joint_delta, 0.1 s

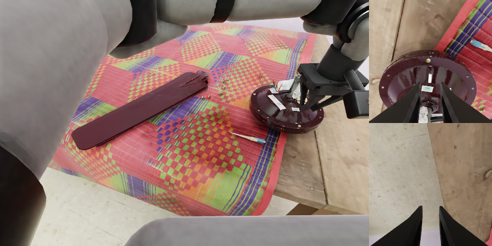R joints -66 94 -49 -88 -9 -71 -75, 376 -455 148, 8 -5 -100, 56 83 0, 19. L joints -91 -1 -68 -87 -6 -9 -86, 382 -220 111, 8 0 -100, -1 100 0, 22. Torso joints 120. Base. Camera 66 59 384, 70 1 -71, 0 -100 -2

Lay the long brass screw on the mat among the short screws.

R500500500500500500500501 L487489479533520476519501 B500500500
